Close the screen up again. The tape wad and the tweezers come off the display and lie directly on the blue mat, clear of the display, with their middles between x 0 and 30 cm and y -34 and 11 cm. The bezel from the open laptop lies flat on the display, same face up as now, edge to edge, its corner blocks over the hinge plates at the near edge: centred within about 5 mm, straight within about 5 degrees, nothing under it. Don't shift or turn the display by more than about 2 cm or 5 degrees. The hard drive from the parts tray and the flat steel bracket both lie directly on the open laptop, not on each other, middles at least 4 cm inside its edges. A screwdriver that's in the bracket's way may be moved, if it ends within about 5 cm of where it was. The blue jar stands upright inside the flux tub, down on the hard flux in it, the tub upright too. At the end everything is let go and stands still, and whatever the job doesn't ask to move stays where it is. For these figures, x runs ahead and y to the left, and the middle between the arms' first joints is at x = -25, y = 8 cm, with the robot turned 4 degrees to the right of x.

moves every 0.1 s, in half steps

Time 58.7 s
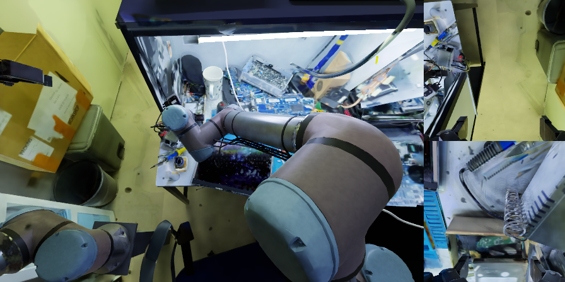C565 R471677362500584554400500500078 L395579326504587549400500507088

R498506504502500501460
R499502502502500501460
R499502502502500501460
R500500500
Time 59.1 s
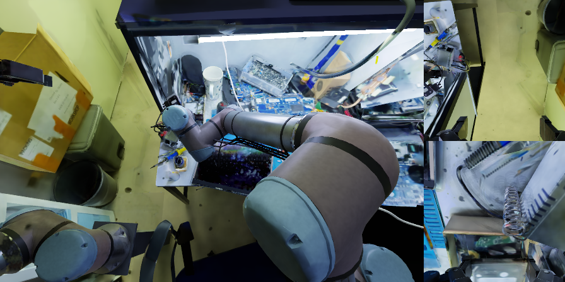C565 R471678363500584554400500500069 L395579326504587549400500507088

R501502498500500500460
R501502498500500500460
R502488496498500499460
R500476496
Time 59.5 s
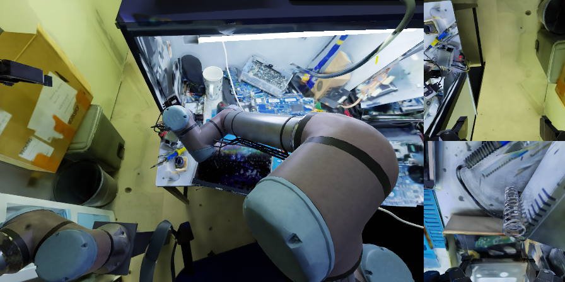C565 R471678363499584555400499500069 L395579326504587549400500507088

R504452488
R505430482
R505426482
R504434479
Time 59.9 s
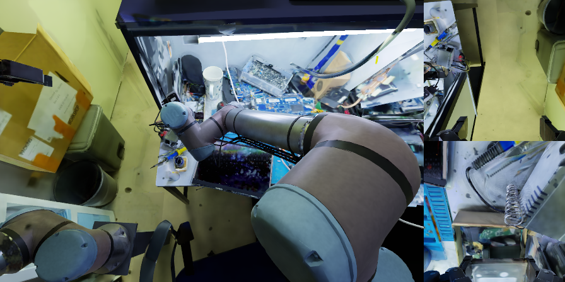C565 R472672361500584554400500500069 L395579326504587549400500507088

R503452486
R503468490
R500480496
R499486497
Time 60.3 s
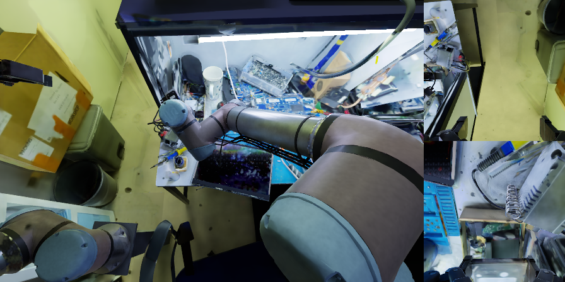C565 R472668360500584554400500500069 L395579326504587549400500507088

R498490499
R498492499
R498494499
R500496500
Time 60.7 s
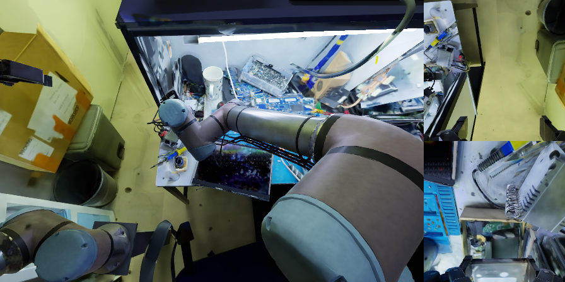C565 R472667360500584554400500500069 L395579326504587549400500507088

hold
hold
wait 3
R506492492
R511482483
